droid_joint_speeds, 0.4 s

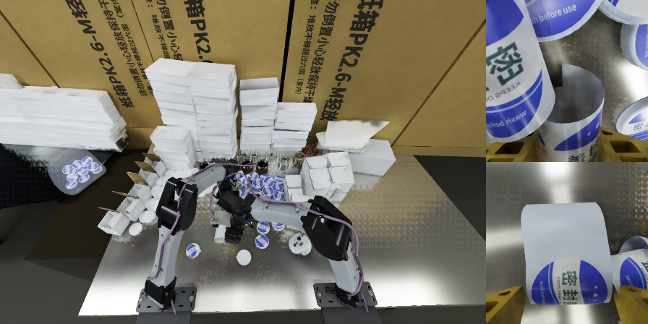R joints 57 118 85 -39 -10 -24, 225 87 42, 3 35 -94, 99 -13 -1, 64. L joints -28 130 102 -70 13 -9, 338 88 27, -22 -14 -97, -30 -93 20, 33. Camera -95 18 826, 66 1 -75, -2 -100 -3

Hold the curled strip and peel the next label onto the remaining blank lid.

[0.00, 0.00, -0.01, 0.00, 0.00, 0.01, 0.49, 0.00, -0.01, 0.00, 0.00, 0.00, 0.00, 0.71]
